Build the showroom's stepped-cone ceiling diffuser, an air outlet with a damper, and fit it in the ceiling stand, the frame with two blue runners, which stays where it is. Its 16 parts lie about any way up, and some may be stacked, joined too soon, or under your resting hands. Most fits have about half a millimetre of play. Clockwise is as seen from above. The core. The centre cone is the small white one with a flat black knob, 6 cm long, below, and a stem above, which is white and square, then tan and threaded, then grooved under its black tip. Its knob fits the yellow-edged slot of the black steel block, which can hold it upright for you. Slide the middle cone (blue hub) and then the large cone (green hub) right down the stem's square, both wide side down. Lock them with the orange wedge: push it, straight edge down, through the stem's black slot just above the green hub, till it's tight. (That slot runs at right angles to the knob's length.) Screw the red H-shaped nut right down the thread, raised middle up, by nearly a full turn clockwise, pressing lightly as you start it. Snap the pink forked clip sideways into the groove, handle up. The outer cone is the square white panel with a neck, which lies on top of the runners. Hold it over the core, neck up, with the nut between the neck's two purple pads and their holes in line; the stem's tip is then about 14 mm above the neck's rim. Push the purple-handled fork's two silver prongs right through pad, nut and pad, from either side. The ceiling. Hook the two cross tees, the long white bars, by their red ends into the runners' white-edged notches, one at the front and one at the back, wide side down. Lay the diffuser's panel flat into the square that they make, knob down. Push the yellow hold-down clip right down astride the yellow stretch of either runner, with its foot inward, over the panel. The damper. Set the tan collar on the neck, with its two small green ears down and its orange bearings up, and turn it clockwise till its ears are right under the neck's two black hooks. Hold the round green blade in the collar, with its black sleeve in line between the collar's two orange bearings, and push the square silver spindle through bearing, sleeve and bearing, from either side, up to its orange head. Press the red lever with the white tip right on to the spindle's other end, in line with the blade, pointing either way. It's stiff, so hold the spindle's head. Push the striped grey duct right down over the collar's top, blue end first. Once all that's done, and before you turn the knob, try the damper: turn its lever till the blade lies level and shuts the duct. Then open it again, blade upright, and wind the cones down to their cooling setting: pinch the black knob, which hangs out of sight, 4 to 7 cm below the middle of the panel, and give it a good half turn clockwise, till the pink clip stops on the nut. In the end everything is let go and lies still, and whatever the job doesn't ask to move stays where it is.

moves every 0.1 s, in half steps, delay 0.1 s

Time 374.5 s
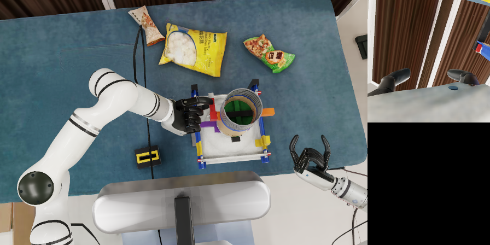C577 R590720288502496600404526503059e623669231 L520695308591502542500600495012e439644254

R482554480514476481500
R486542483507484489500
R482536482507484489500
R476552480512478483500
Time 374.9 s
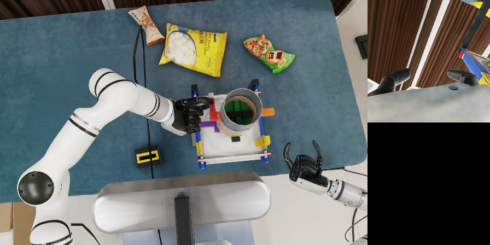C577 R588729285489488599407537494059e621678231 L520695308591502542500600495012e439644254

R479544484507482489500
R469538485505484492500
R457544484507480489500
R453550483507478489500
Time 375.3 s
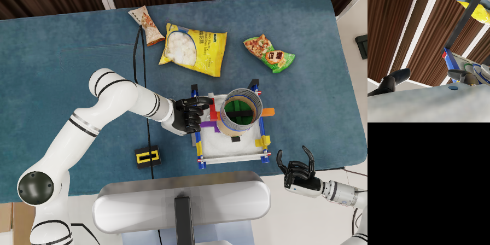C577 R581738282474484595412546484059e618685232 L520694308591502542500600495012e439644254

R447540489503484494500
R435534492498486498500
R432532495496488500500
R458520496498492498500
